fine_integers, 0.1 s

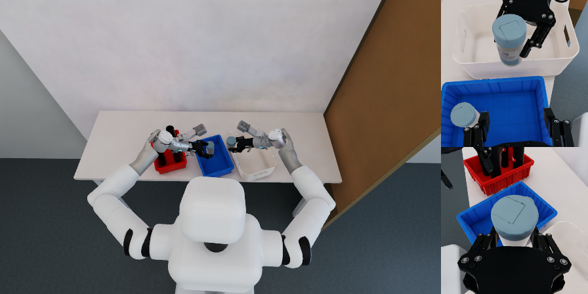R 554 -47 189, 23 78 -58, 96 -27 2, 45. L 507 71 208, 29 -71 -64, -92 -38 0, 67. Camera -167 -27 1236, 56 3 -83, 5 -100 0
55382,-4748,18905,-19003,-14515,-9988,4503,50702,7122,20789,20679,-13854,9614,6728

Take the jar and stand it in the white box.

60401,-6485,17797,-20911,-12522,-10876,3177,51535,7513,19015,22465,-11857,10446,6842
